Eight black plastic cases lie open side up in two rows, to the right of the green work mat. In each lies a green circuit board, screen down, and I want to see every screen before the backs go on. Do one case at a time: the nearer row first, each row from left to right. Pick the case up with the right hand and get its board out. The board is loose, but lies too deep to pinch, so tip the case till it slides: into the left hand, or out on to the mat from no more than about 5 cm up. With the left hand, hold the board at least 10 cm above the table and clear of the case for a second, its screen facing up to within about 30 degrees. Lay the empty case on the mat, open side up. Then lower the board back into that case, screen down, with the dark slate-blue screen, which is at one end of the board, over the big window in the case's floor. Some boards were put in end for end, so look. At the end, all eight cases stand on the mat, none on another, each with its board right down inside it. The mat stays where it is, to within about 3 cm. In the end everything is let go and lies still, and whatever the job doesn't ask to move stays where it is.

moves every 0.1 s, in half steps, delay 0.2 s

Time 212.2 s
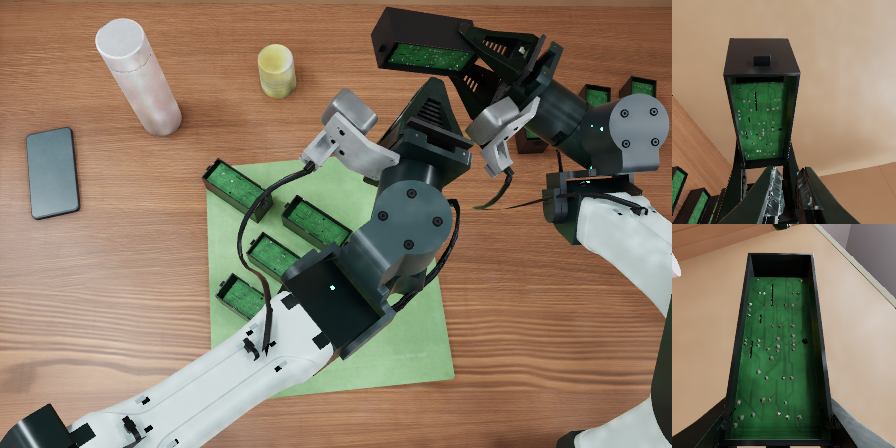C570 R527632345416474548534406507040 L521626328523501597528404494005

R495434487517502504490 L505520517496498506500
R498444488514502503490 L503516514
R500464496508502503490 L501508508
R503488503 L500500504
R502502506
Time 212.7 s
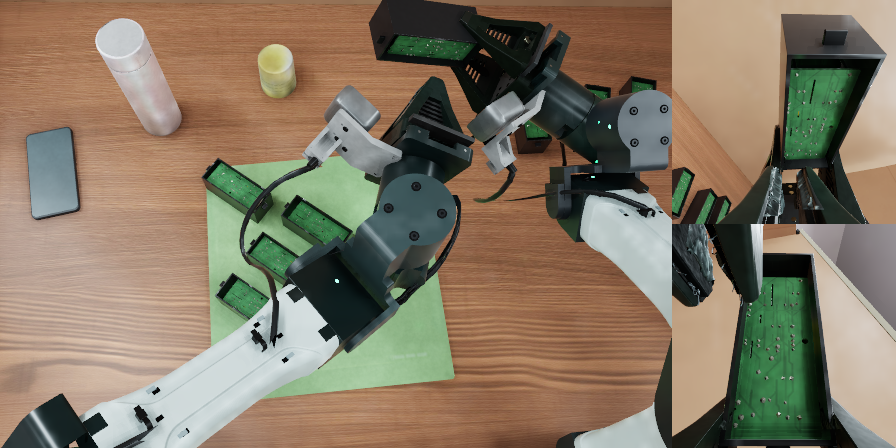C570 R526624343416470545534406500040 L521629330523503597530405496005

R502504506
R500504504
R500504504
R499504503
R499504503
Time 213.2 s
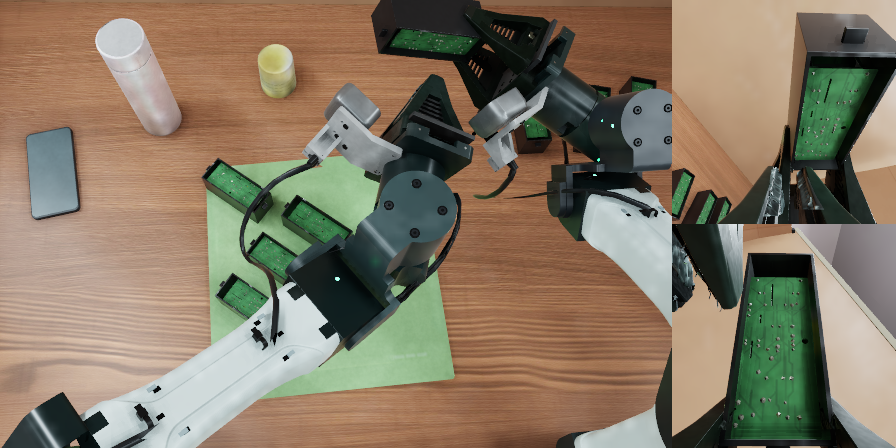C570 R527623343417468546535406499040 L521628330523503597531405496005

R499504503
R499504503 L500500506502496499500
R499504503 L498498511503490497500
R499506503 L496498512503490497500
R501506502 L494496507503492497500
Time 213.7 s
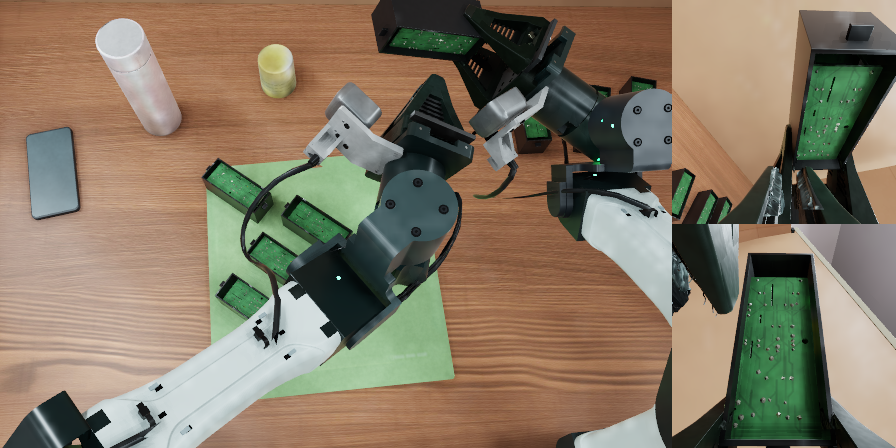C570 R527623343417468546535406499040 L521629331523503597531405496005

R501506502 L493492503503494497500
R499506503 L492492501503494497500
R499506503 L492492501501494497500
R501506502 L494494500501494497500
R500504500 L494496500
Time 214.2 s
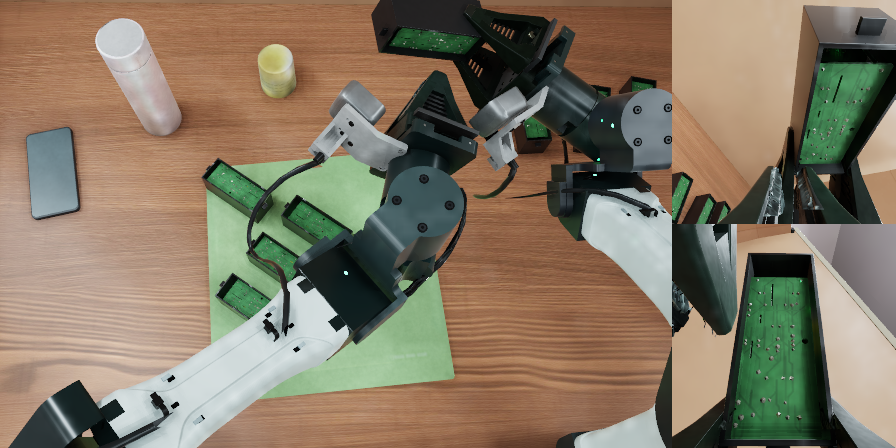C570 R527623344417468546536407500040 L522629332521502598530405496005

hold
hold
hold
hold
hold
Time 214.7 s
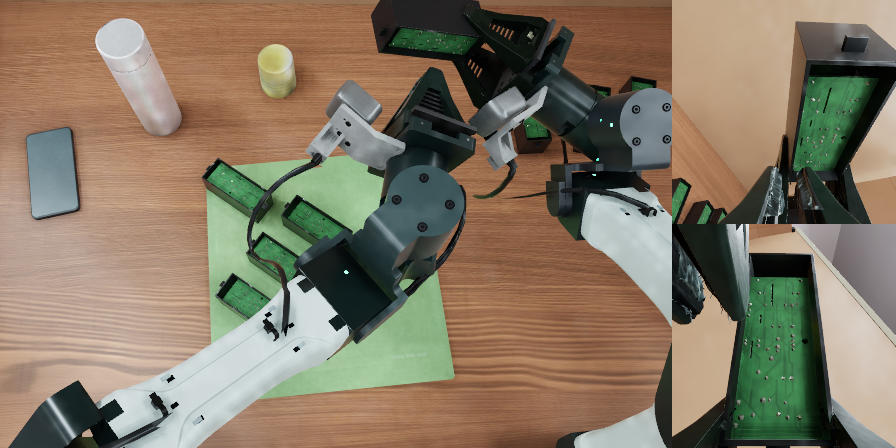C570 R527624344417469546535407500040 L521628332518502598530405496005

R500500500516506492490
R500502500530512482490
R500500500546518474490
R500500500554520468490
R500500500560522466490
R500500500563524465490
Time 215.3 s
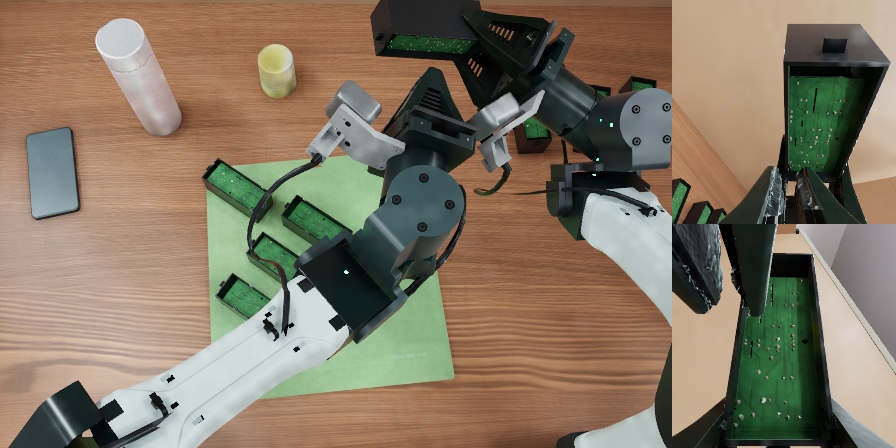C570 R526624344417469546530405489040 L521628332518501598530405496005

R500500500560522466490
R500500500556522467490
R500500500539516478490
R500500500525510486490
R500500500500500500490
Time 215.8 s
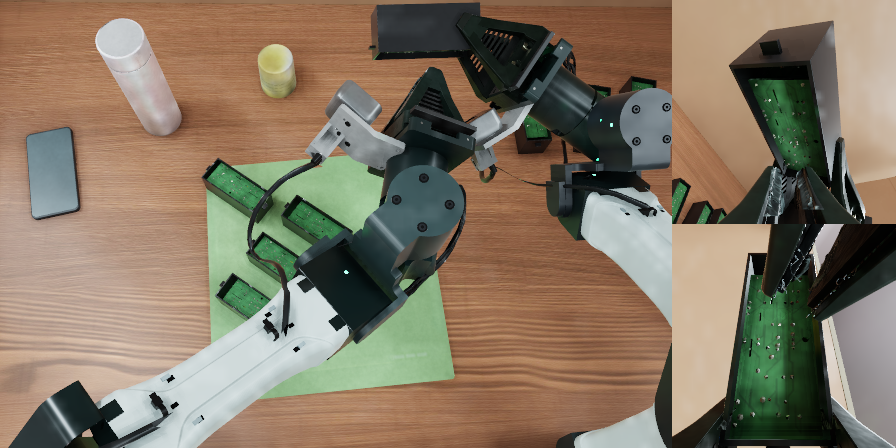C570 R526624343417469546507412453040 L521628332518501598530405496005

R500500500482494509490
R499500498466488518490
R499500498456484524490
R499500498449480528490
R499500498445480530490
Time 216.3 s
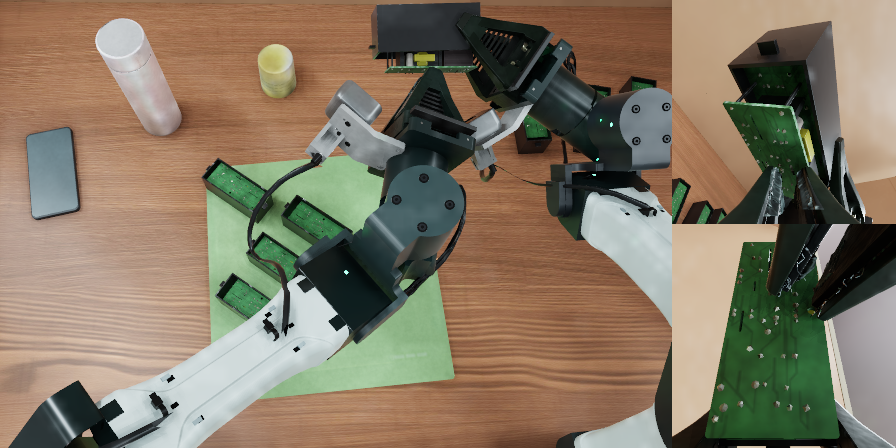C570 R526624344417469546509411456040 L521628332518501598530405496005

R499500498449480528490
R499498498453482527490
R499500498467488519490 L503492497500500500516
R499500498481492512490 L503484492500500500516
R499500498490496506490 L504474494500500500540
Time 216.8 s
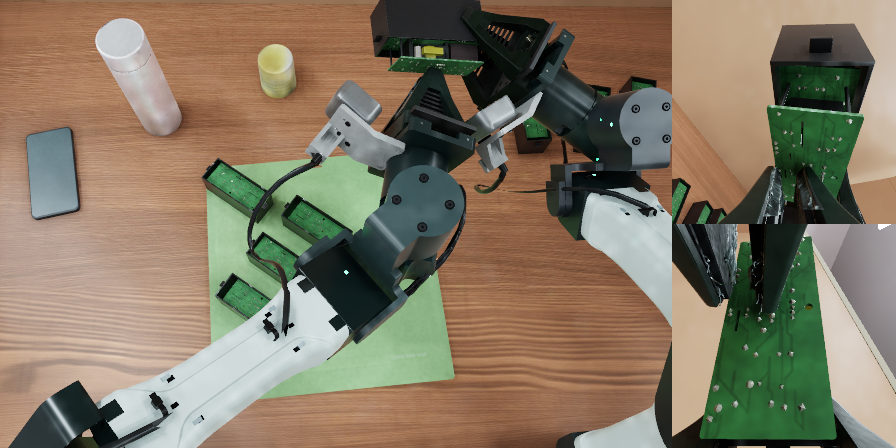C570 R526624344417469546528405486040 L521628332518501598530405496009

R499500498494498502490 L502462495501500497540
L502454495504500494530
L502460495503500492512
L502468493502500495500
L500472494502500495500
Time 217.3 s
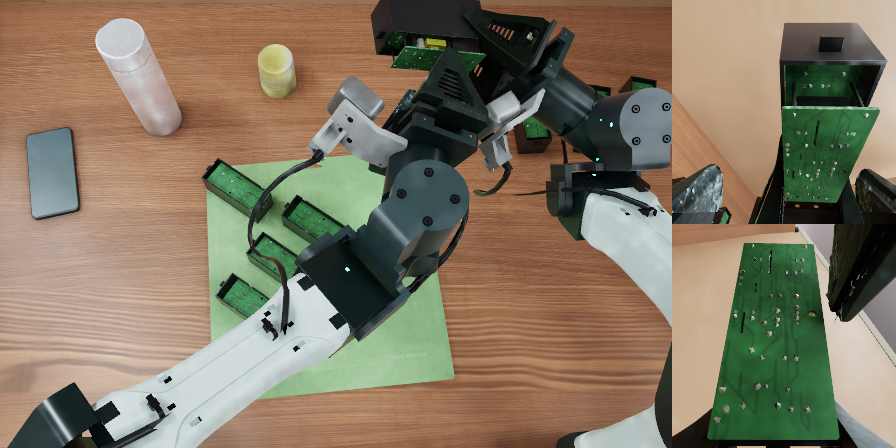C570 R527624344417469547531405492040 L521627332518503598531405497066

L500472494504500494500
L498470501504500494500
L498472505
L496478512
L495490510
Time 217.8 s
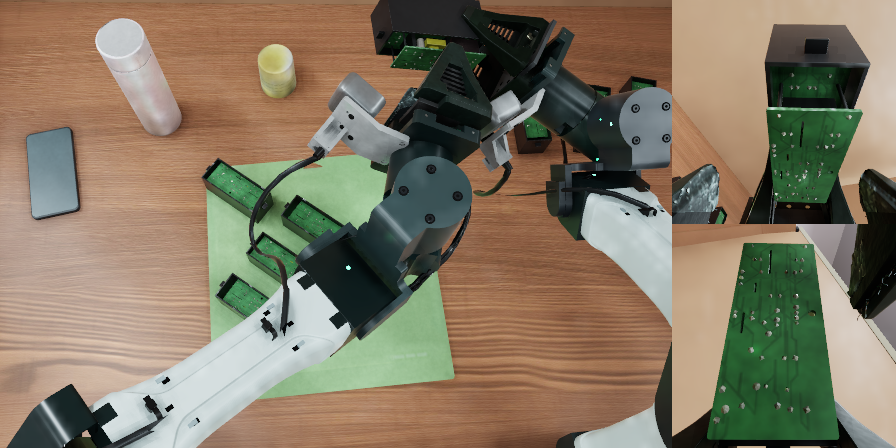C570 R527624344417469547531405493040 L521626332518503598530405497068

L499496513
L496498519
L496500519
L498504516
L499508513
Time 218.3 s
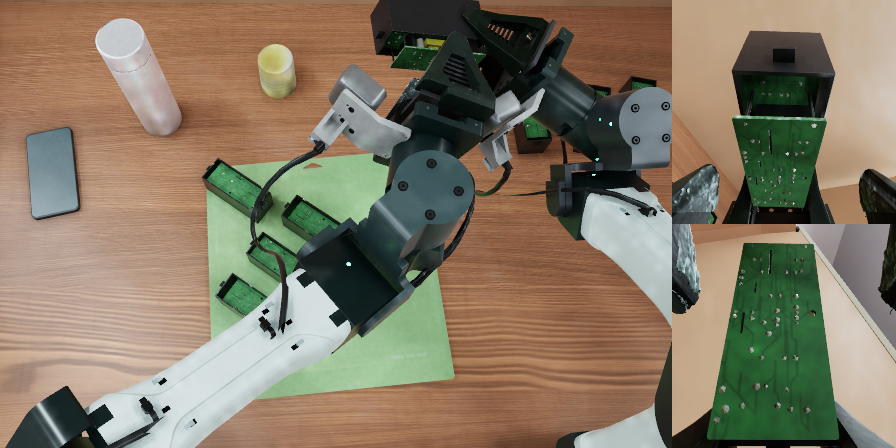C570 R526624344417469547531405493040 L521622333518501598528404496068

L499508513
L499508513
L499508513
L500506511
L501502504
hold
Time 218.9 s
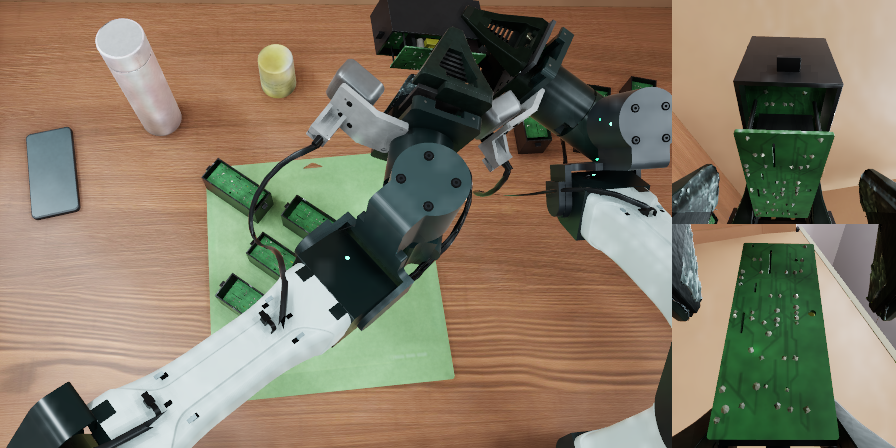C570 R526624344417469547531405493040 L521623334518501598528404496068

hold
hold
hold
hold
hold
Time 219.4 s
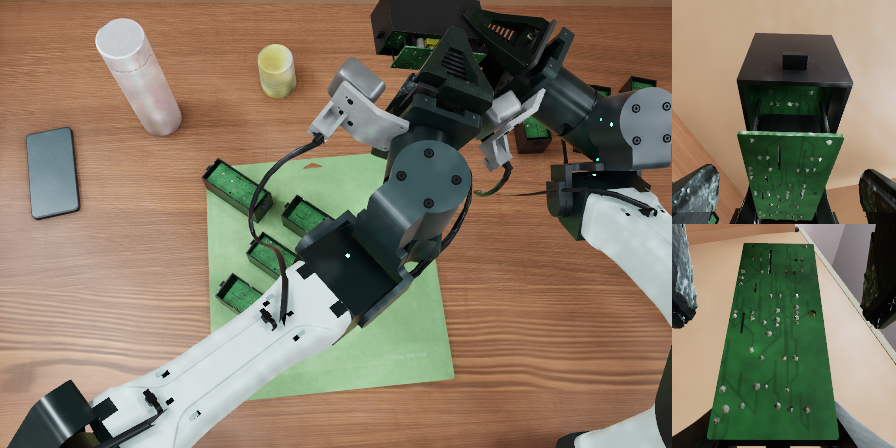C570 R526624344417469547531405493040 L521623335519502598528404496068

L498500501500500500460
L498500501500500500460
L498500501500500500479
L500500500500500500492
L500500500500500500492
L500500500500500500492
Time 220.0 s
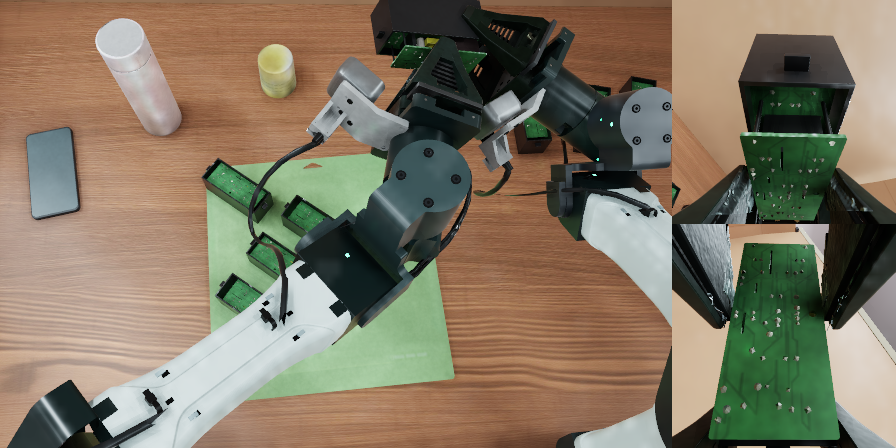C570 R526624344417469547531405493040 L521623335519502598529404496034

L500500494
L501500487
L503502475
L503504464
L501504459
L502504454
L502496445
L501488435
R502506499492502501490 L491460433513506495490
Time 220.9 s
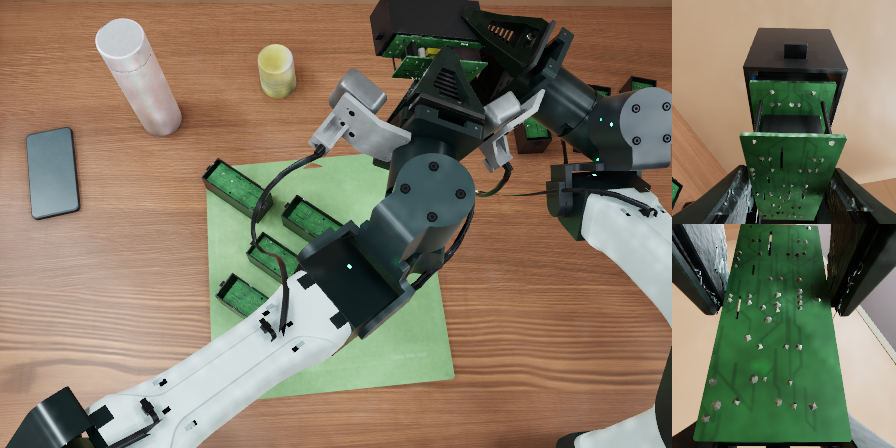C570 R526624344417469546531405493040 L521624332518502598529404497034

R504512499484504502490 L477434436525510488490
R504512499484504504490 L472444455521506492490
R505522502474506504490 L468432457528510495490
R504526505461508504490 L467434459535514497490
R506520498455510507490 L463438459542516503490
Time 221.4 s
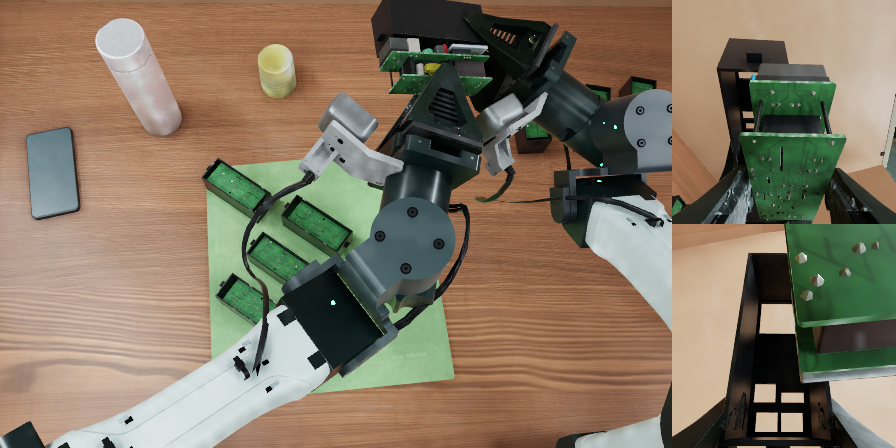C570 R527624343417472549531405498040 L519616323521491597522403487034

R507512495458512508490 L456436464544514509490
R508514499456512509490 L454438464546512512490
R507520502454514509490 L458442465549512515490
R508522503454514509490 L462446463550510517490
R507516502454514509490 L466452462548508520490
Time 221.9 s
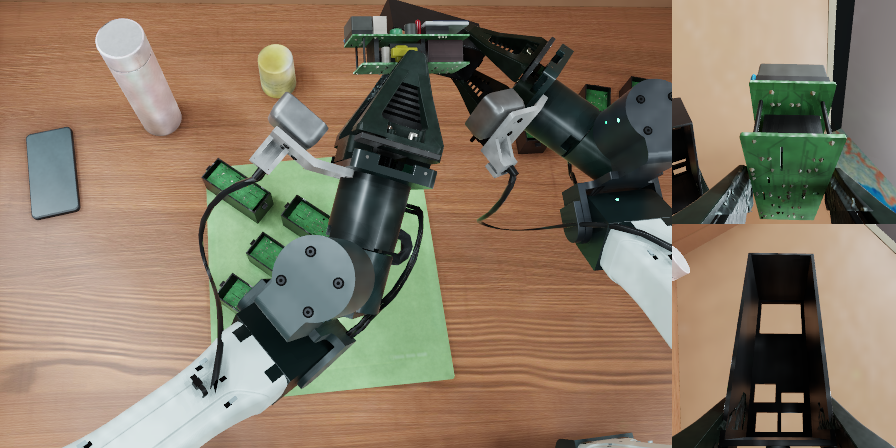C570 R527628342421488560534409526040 L510602318526463589515410459034

R508510503454514509490 L468454461547506522490
R508500503459512510490 L465454460550506523490
R506486504463512510490 L465456460551504525490
R506482504464512512490 L467460459549502526490
R505484502461512511490 L471464458548500529490
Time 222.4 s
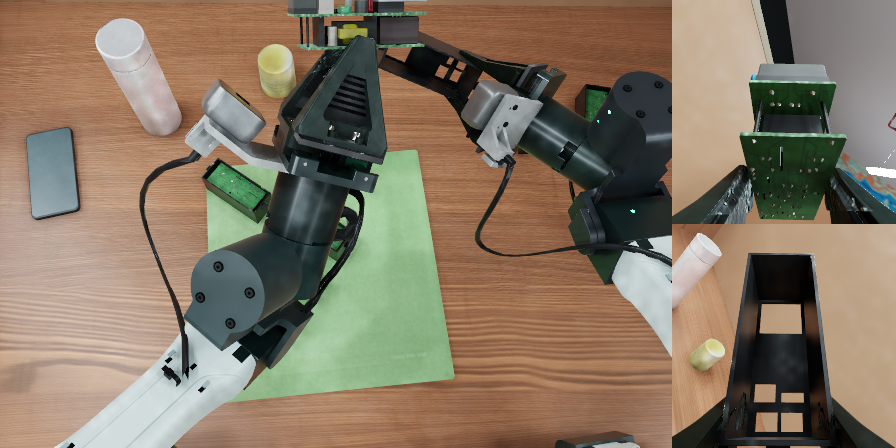C570 R529637341427510568539425554040 L500591315529439574520429433034

R504484505461512511490 L473468457547500527490
R502478506476510509490 L489482466532500522490
R500476506480508510490 L494492472528500521490
R500486506478508509490 L491492478526498522490
R500484504478506509490 L486492480527496520490
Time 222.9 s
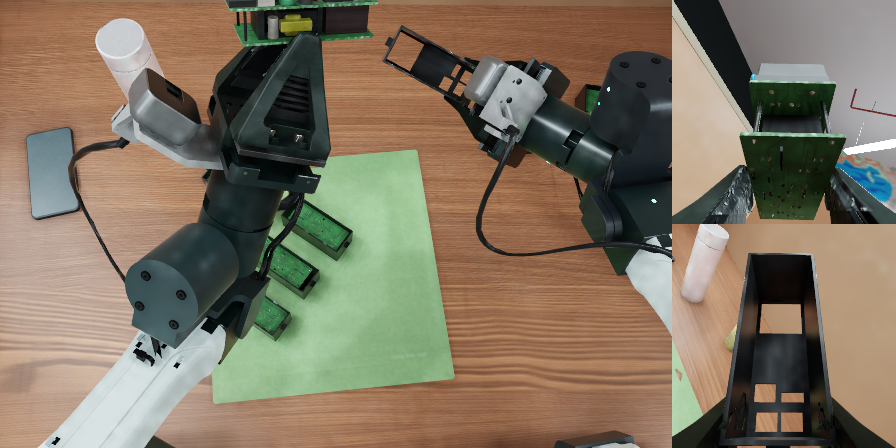C570 R530640340432527568546443568040 L491582310535424554528453416034

R498482507486504508490 L496498484519498516490
R497486510490504508490 L499496486513500512490
R497490510491502505490 L495492487510500509490
R497494508490502506490 L490488485511498506490
R495490508491500505490 L488484481512498504490
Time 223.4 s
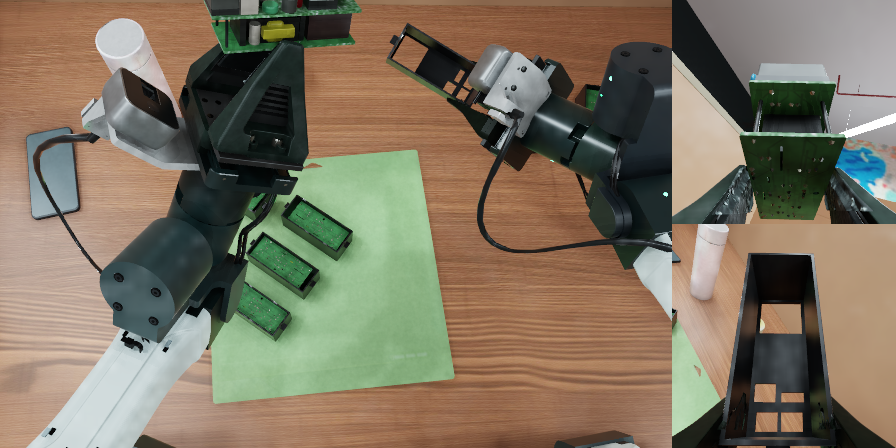C570 R531640339434534567550453573040 L488580308541421546533466412034

R495492510491500505490 L488480479512500504490
R495492510491500505490 L486478480511500502490
R494494511493500505490 L489478478511500500490
R494494513 L494482479510502498490
R494496513 L496484480508502499490
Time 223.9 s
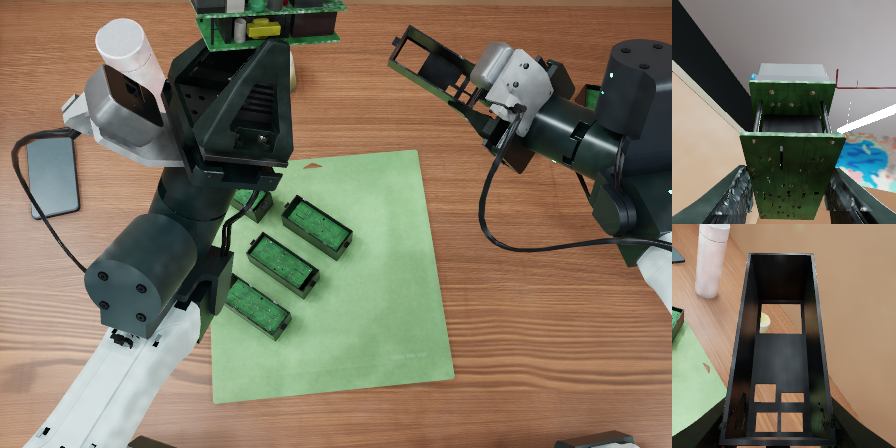C570 R531640338435537566552457574040 L486580308543421544536470411034

R494494513 L495484483506502498490
R494494513 L496486484
R493498509 L496486484506500498490
R495500504 L497486486
R496500501 L497488486
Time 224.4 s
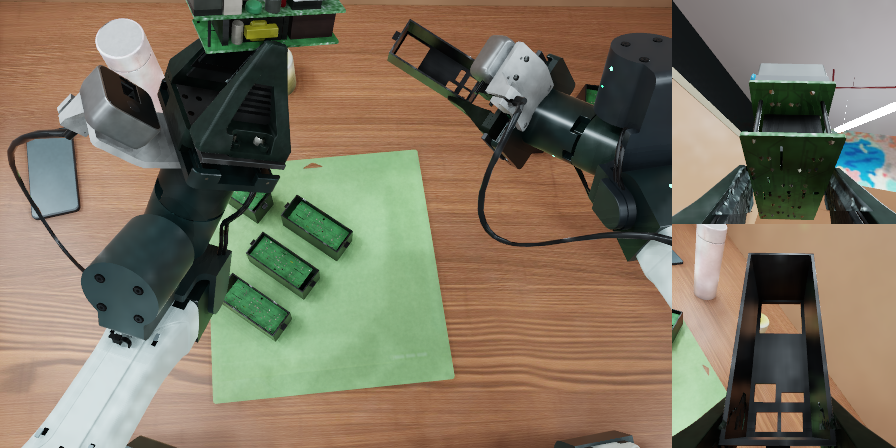C570 R531639340435537566553459574040 L486579307544421542535472411034

R496498500 L496490489
R497498499 L496494491
L499496496
hold
hold
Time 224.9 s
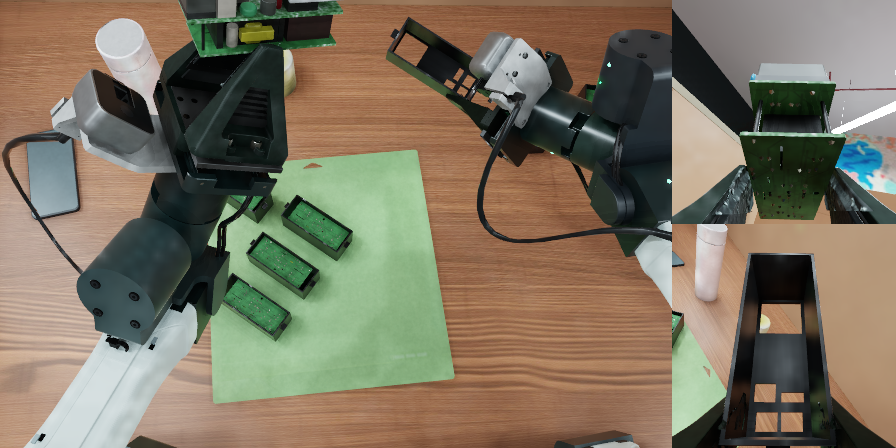C570 R531640340434537566553460575040 L485577306544420540535474410034

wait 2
R492522495496500500490
R482546488492502501490
R475572480486504501490
R475600475475508501490
R479602474472510500490
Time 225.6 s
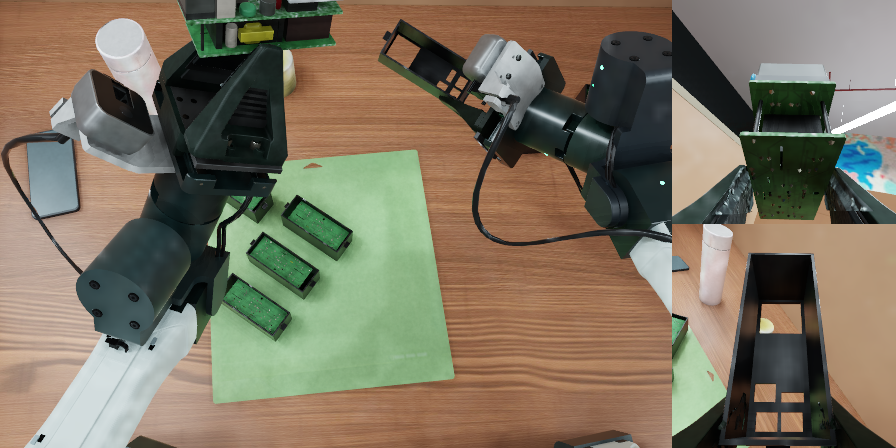C570 R528641339433536564552461576040 L485577306544420540535474410034

R491572482480510499490
R492576484480512499490
R490586485478512500490
R483606479472512500490
R492586486478510498490
